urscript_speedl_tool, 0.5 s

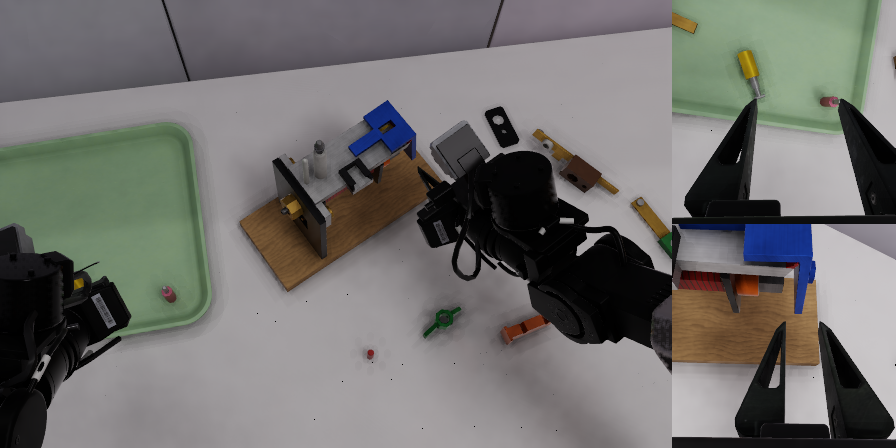R 109 800 369, -46 48 75, 81 -11 57, 19. L -256 777 218, -7 77 63, 93 -19 33, 49. Camera 912, 0 93 36, 100 0 0

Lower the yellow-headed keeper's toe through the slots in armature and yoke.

speedl(in_tool([0.000, 0.000, 0.000, 0.00, 0.00, 0.00]), a=5) # right
rq_move(201) # right
speedl(in_tool([-0.013, -0.023, 0.056, 0.30, -0.36, -0.22]), a=5) # left
rq_move(117) # left
